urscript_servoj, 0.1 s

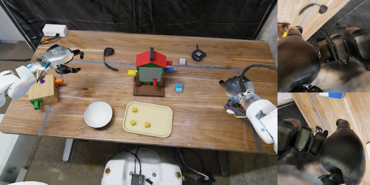R joints -106 -68 40 -148 -55 -12 42, 438 -325 239, 28 -22 -93, -96 -15 -26, 35, tips 3 -135 244, 3 -179 244, 13 -139 144, 30 -147 140, 45 -146 122. L joints 45 87 31 -99 21 -19 14, 589 312 222, 41 -31 -86, 87 -15 47, 40, tips -43 134 240, -43 184 240, -17 145 149, 0 151 138, 18 158 128. Camera 38 19 900, 52 2 -86, 4 -100 0
servoj([-1.8455, -1.1942, 0.6908, -2.5838, -0.9576, -0.2028, 0.7344]) # right
rq_move(161) # right
set_thumb([0.003, -0.135, 0.244]) # right
set_index([0.003, -0.179, 0.244]) # right
set_middle([0.013, -0.139, 0.144]) # right
set_ring([0.030, -0.147, 0.140]) # right
set_little([0.045, -0.146, 0.122]) # right
servoj([0.7799, 1.5194, 0.5402, -1.7328, 0.3728, -0.3330, 0.2439]) # left
rq_move(147) # left
set_thumb([-0.043, 0.134, 0.240]) # left
set_index([-0.043, 0.184, 0.240]) # left
set_middle([-0.017, 0.145, 0.149]) # left
set_ring([0.000, 0.151, 0.138]) # left
set_little([0.018, 0.158, 0.128]) # left

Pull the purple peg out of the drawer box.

rq_move(158) # right
servoj([1.0224, 1.5412, 0.3509, -1.6882, 0.2458, -0.3035, 0.2562]) # left
rq_move(150) # left
set_thumb([-0.043, 0.133, 0.240]) # left
set_index([-0.042, 0.183, 0.240]) # left
